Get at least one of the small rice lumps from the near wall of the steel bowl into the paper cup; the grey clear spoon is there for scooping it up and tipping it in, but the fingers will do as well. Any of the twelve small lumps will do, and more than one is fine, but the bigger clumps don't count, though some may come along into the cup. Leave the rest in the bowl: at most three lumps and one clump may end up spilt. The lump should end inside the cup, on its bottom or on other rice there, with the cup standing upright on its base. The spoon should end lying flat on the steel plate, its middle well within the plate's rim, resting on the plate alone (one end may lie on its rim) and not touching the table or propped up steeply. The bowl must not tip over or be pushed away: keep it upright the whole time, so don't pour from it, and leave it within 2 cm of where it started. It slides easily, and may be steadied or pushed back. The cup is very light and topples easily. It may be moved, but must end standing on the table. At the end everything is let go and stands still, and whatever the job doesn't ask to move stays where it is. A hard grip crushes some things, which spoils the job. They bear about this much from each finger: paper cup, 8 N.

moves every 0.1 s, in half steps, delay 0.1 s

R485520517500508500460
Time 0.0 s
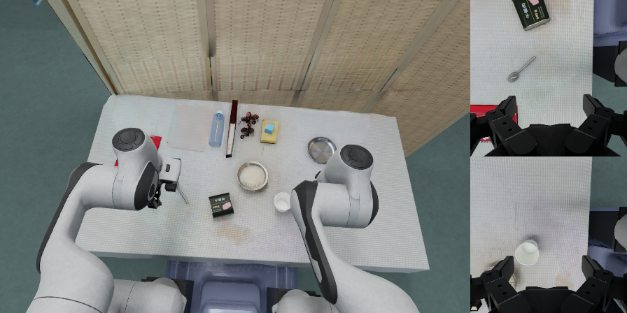C566 R569721309502600497494497400085e559634194 L445721317500600497490497401085e435634201

R468538534500516500460
R458552544500518500460
R460548544502518500460
R464542542502518500460
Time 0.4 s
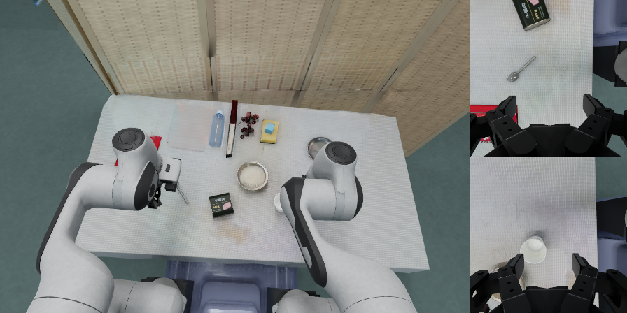C566 R563729315502600497484497401056e559631202 L445721317500600497490497401085e435634201

R462542540502516500460
R460546542500516500470
R462544542502518502480
R462544540502518502490
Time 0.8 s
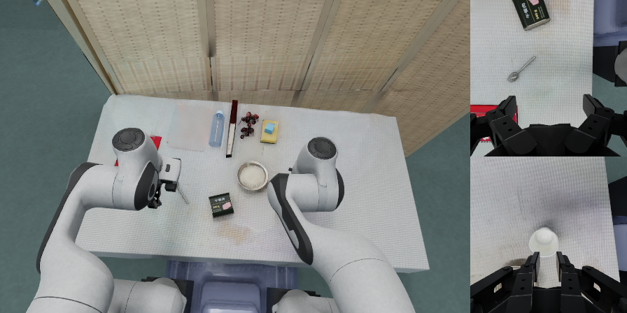C566 R556738323502600497471498404018e558628214 L445721317500600497490497401085e435634201

R462546542502518500500
R462546542500518500500
R462544544500518500500
R466544542502518500500
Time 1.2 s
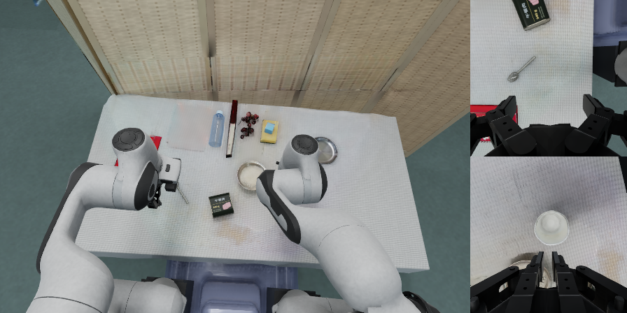C566 R547747331501600498459498409012e558627228 L445721317500600497490497401085e435634201

R464546542502518498500
R464546540502518498500
R464546544500518500500
R466544544502518500500
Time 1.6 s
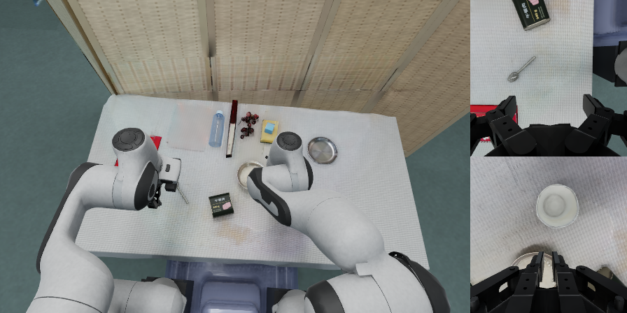C566 R540756338501600499447499415012e558628243 L445721317500600497490497401085e435634201

R464544542502516500500
R462546542502516500500
R462546542500518500500
R468542540500516498500
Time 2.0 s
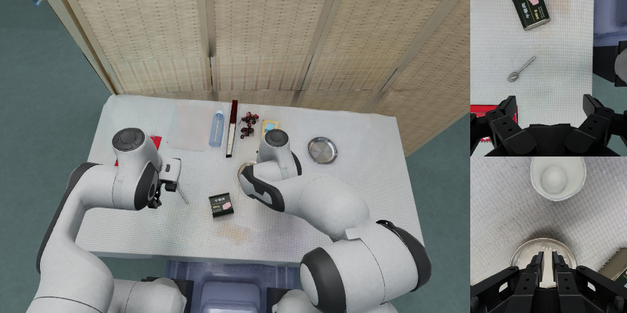C566 R532766346500600499436499423012e558632256 L445721317500600497490497401085e435634201

R481526527500510498500
R485520521502508500500
R487518519502508500500
R483524521502508500500
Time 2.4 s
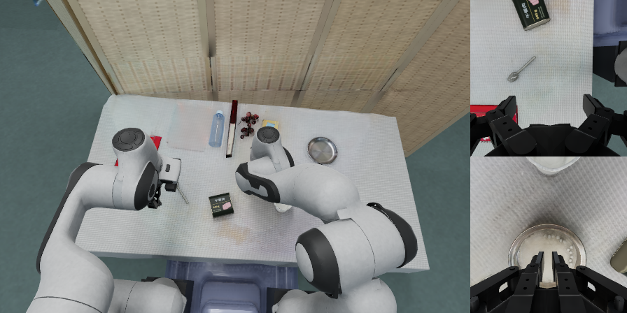C566 R528771352500600500430500428012e558636265 L445721317500600497490497401085e435634201

R485520519500506500500
R491512516500506500500
R493512510
R492512508500504498500
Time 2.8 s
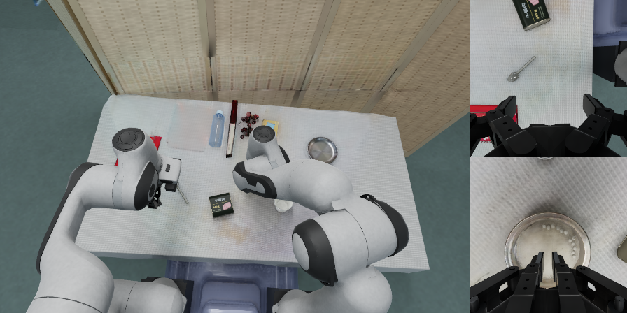C566 R525775355500600500427500431012e557639269 L445721317500600497490497401085e435634201

R495512510
R495510512502504498500
R495510510
R496506506
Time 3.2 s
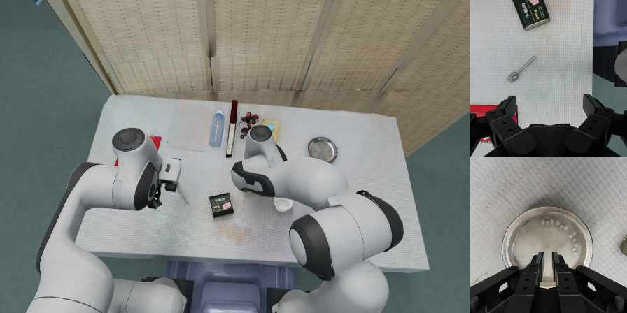C566 R523777356500600500425500433012e556640272 L445721317500600497490497401085e435634201

R500504504
R502502502
hold
hold
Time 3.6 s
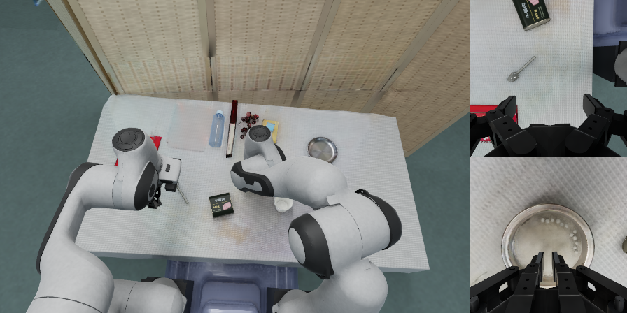C566 R523777357501600500425501434012e556641272 L445721317500600497490497401085e435634201

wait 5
R511514489
R519524479
R519524479
R513518485
R510514491
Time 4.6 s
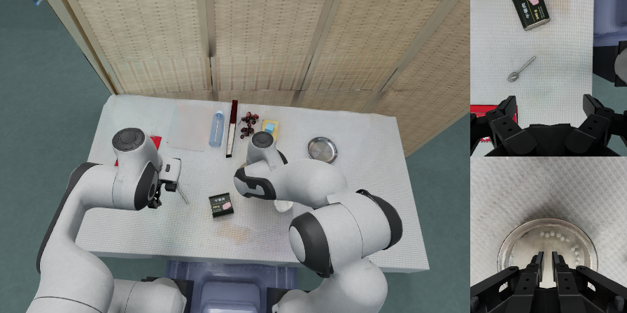C566 R526781353501600500425501434012e556641273 L445721317500600497490497401085e435634201

R508512492
R508508492
R510502491
R508500494
